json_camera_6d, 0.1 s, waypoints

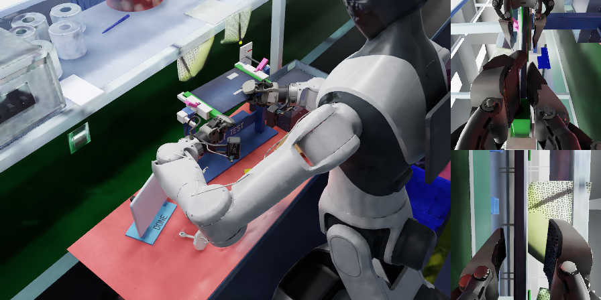R 61 -188 1404, -100 -2 1, 1 -72 -70, 34. L 11 -88 1311, 66 -52 54, 0 72 70, 0. Camera 1140, 0 -72 -69
{"right": {"position": [0.061, -0.188, 1.404], "rotation": [-0.016, 0.698, -0.716, 0.007, -0.716, -0.698], "gripper": 0.034}, "left": {"position": [0.011, -0.088, 1.311], "rotation": [0.747, 0.466, -0.474, -0.005, 0.717, 0.697], "gripper": 0.000}}

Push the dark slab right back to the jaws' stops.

{"right": {"position": [0.076, -0.184, 1.404], "rotation": [-0.012, 0.697, -0.717, 0.000, -0.717, -0.697], "gripper": 0.034}, "left": {"position": [0.008, -0.089, 1.312], "rotation": [0.759, 0.454, -0.466, -0.004, 0.719, 0.695], "gripper": 0.000}}
